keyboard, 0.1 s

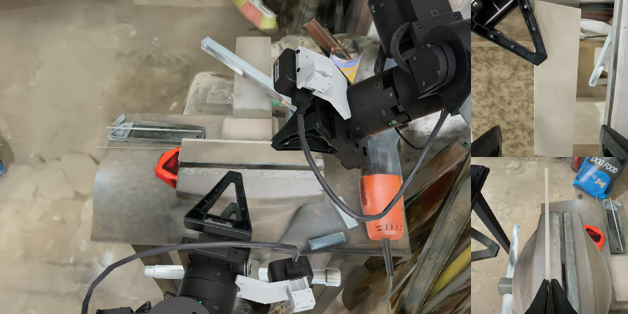R 56 436 304, -78 62 3, 3 -2 100, 2. L -1 453 237, 24 -1 97, 2 100 0, 69. Camera 716, 0 84 54, 100 0 0

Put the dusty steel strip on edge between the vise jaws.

R> f6 w2 x2 L> a1 s1
